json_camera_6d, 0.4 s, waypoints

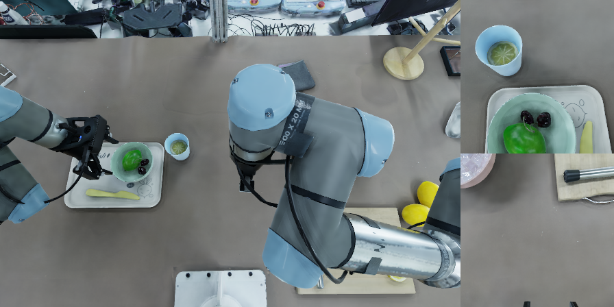R 36 37 579, 0 34 94, -8 94 -33, 40. L -330 13 715, 30 33 89, -2 94 -34, 88. Camera 823, 0 -34 -94
{"right": {"position": [0.036, 0.037, 0.579], "rotation": [0.997, 0.075, -0.028, -0.080, 0.939, -0.334], "gripper": 0.040}, "left": {"position": [-0.330, 0.013, 0.715], "rotation": [0.952, -0.082, -0.294, -0.025, 0.939, -0.342], "gripper": 0.088}}

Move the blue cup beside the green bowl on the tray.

{"right": {"position": [0.036, 0.037, 0.579], "rotation": [0.997, 0.075, -0.028, -0.080, 0.939, -0.334], "gripper": 0.040}, "left": {"position": [-0.192, -0.045, 0.759], "rotation": [1.000, -0.008, 0.007, 0.009, 0.942, -0.335], "gripper": 0.088}}
